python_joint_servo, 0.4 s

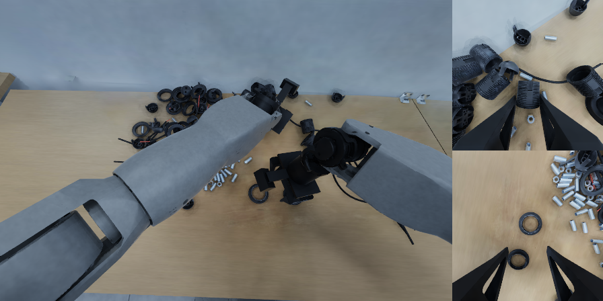R joints -22 -31 60 96 30 -28 70, 393 3 60, -11 29 -95, 94 35 0, 67. L joints 28 21 -56 -70 40 38 -5, 629 -1 23, 47 -33 -82, -57 -82 0, 41. Torso joints -171. Base. Head 0 62. Camera 247 122 573, 42 4 -91, 8 -100 -1
right.servo_j([-0.382, -0.542, 1.055, 1.673, 0.531, -0.486, 1.214])
right.gripper.move(0.067)
left.servo_j([0.481, 0.360, -0.977, -1.218, 0.696, 0.663, -0.091])
left.gripper.move(0.041)
torso.move(-0.171)
base.move(0.000, 0.000, 0.000)
head.move(0.000, 1.089)

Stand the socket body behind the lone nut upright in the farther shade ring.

right.gripper.move(0.069)
left.servo_j([0.493, 0.364, -1.000, -1.218, 0.716, 0.654, -0.100])
left.gripper.move(0.024)
